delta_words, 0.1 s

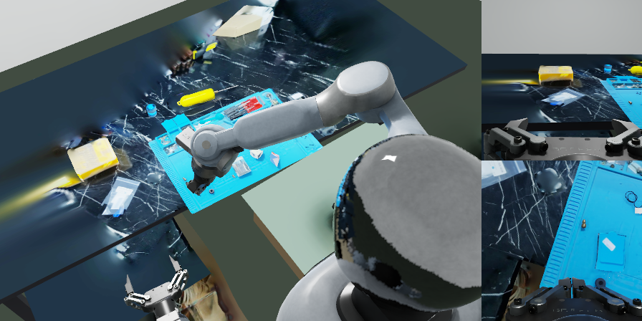R -116 1082 669, -18 97 16, 66 0 75, 3. L -216 1015 428, -42 28 86, 90 -2 44, 103. Camera 1128, 0 81 59, 100 0 0

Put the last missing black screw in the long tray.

R right 19 away 14 tipaway 0 close 3
